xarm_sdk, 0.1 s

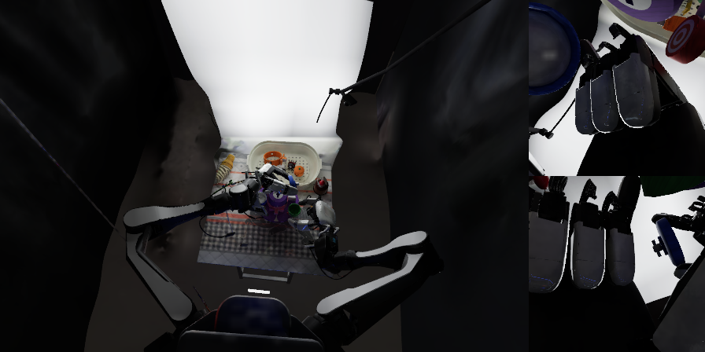R 392 -119 107, 46 87 -17, -89 46 -1, 62, tips 33 116 73, 36 28 79, 22 74 7, 37 72 -7, 50 71 -23. L 451 -88 200, 8 -99 -13, 85 13 -50, 69, tips 21 -119 81, 21 -23 83, 19 -76 9, 34 -74 0, 49 -77 -18. Camera -94 -8 1162, 52 1 -86, 4 -100 1
right.set_servo_cartesian([392.5, -119.4, 107.1, -177.9, 80.1, -115.6])
right.set_gripper_position(568)
right.move_thumb(33.4, 115.9, 73.2)
right.move_index(36.3, 28.5, 79.5)
right.move_middle(21.9, 74.2, 6.7)
right.move_ring(37.5, 72.2, -6.6)
right.move_little(49.6, 71.5, -22.6)
left.set_servo_cartesian([450.8, -87.9, 200.1, -105.0, 58.8, 171.6])
left.set_gripper_position(625)
left.move_thumb(21.1, -118.7, 80.7)
left.move_index(21.0, -23.2, 83.1)
left.move_middle(19.0, -75.8, 9.0)
left.move_ring(34.4, -74.2, 0.1)
left.move_little(48.8, -77.2, -18.4)

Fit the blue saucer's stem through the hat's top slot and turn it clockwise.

right.set_servo_cartesian([397.1, -112.5, 106.5, -176.9, 80.1, -115.0])
right.set_gripper_position(628)
left.set_servo_cartesian([450.8, -87.9, 200.0, -105.0, 58.8, 171.5])
left.set_gripper_position(220)
